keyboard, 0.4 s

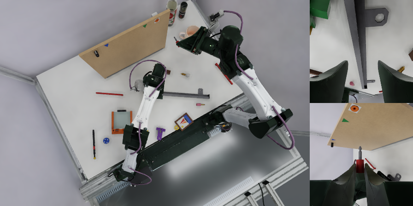R 115 632 335, -79 25 55, 44 86 24, 13. L 37 900 178, 0 100 6, 11 -6 99, 55. Camera 958, 1 99 12, 100 -1 0

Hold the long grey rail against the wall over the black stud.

R> d1 x13 L> d1 f11 q1 x1
